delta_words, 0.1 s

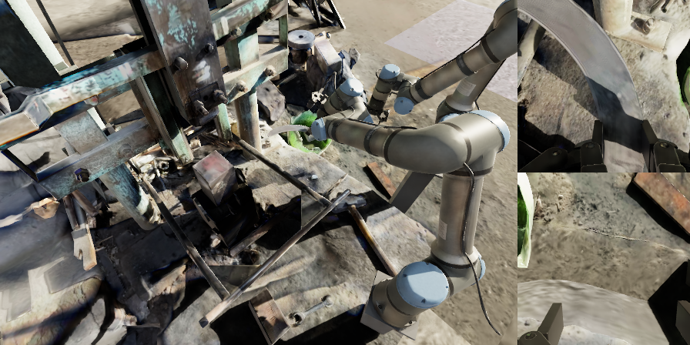R 580 1039 1142, 0 100 1, 88 0 -47, 87. L 229 905 943, -35 91 23, 54 0 84, 31. Camera 1262, 0 79 62, 100 0 0

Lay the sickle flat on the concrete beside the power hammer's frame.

R right 0 tipaway 0 open 1 L right 27 down 33 away 60 ccw 5 close 31
